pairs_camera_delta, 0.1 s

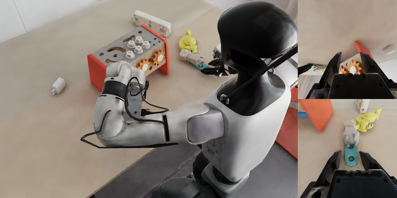R 223 -122 1072, -64 -4 76, 63 -60 50, 47. L -54 1 869, -11 31 95, -99 -11 -8, 47. Camera 780, 0 -62 -78

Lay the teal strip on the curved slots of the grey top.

R: position x=-1 y=+1 z=+7 rotation rx=+0.3 ry=+0.1 rz=-0.1 grip=+1 | L: position x=+0 y=+0 z=+0 grip=+1
